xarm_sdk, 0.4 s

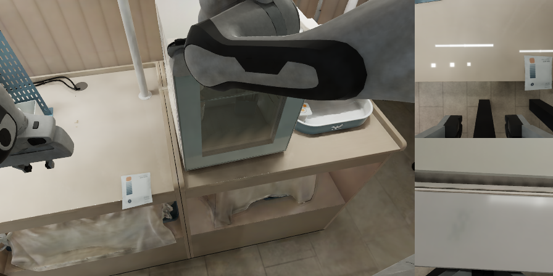R 497 -122 424, 26 1 -97, 7 -100 1, 0. L 449 334 251, 0 0 -100, 0 -100 0, 39. Camera -3 0 833, 61 -13 -78, -20 -98 0
right.set_servo_cartesian([497.2, -122.2, 423.7, 179.4, -15.2, 4.1])
right.set_gripper_position(0)
left.set_servo_cartesian([449.0, 333.8, 250.9, -179.8, -0.1, 0.2])
left.set_gripper_position(424)

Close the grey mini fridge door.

right.set_servo_cartesian([460.8, -116.8, 434.2, 179.2, -15.9, 4.6])
left.set_servo_cartesian([449.1, 333.8, 250.7, -179.8, -0.1, 0.2])
left.set_gripper_position(432)
